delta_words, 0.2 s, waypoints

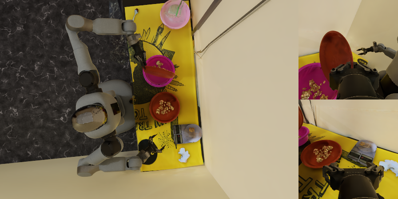R 95 1863 -361, 67 59 45, 58 -3 -82, 102. L -26 1728 167, 39 25 -89, -79 -40 -46, 9. Camera 1994, 0 100 -3, 100 0 0

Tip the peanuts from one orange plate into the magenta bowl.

L right 7 down 3 away 22 tipnear 4 ccw 1 tipleft 3 close 9
